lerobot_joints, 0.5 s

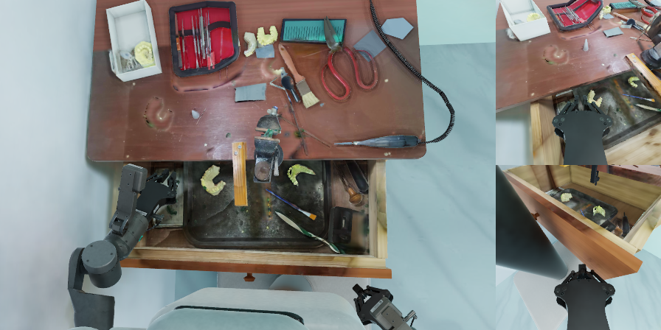R joints 16 69 -126 -109 14 -31 -51, 52 -163 -97, 58 57 -58, 70 -71 0, 0. L joints 50 19 -14 -128 -12 27 -21, 300 250 -17, 73 -27 -63, -34 -94 1, 11. Camera 166 -68 952, 16 14 -98, 1 -99 -14
{"right_j1.pos": 16.5, "right_j2.pos": 69.5, "right_j3.pos": -126.0, "right_j4.pos": -108.7, "right_j5.pos": 14.1, "right_j6.pos": -30.7, "right_j7.pos": -50.9, "right_grip.pos": 0, "left_j1.pos": 49.8, "left_j2.pos": 18.7, "left_j3.pos": -14.5, "left_j4.pos": -128.2, "left_j5.pos": -11.9, "left_j6.pos": 27.1, "left_j7.pos": -20.6, "left_grip.pos": 16}

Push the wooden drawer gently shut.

{"right_j1.pos": 16.8, "right_j2.pos": 69.5, "right_j3.pos": -125.7, "right_j4.pos": -108.6, "right_j5.pos": 14.6, "right_j6.pos": -31.2, "right_j7.pos": -50.6, "right_grip.pos": 0, "left_j1.pos": 52.2, "left_j2.pos": 18.5, "left_j3.pos": -16.4, "left_j4.pos": -131.4, "left_j5.pos": -12.5, "left_j6.pos": 25.1, "left_j7.pos": -21.6, "left_grip.pos": 16}
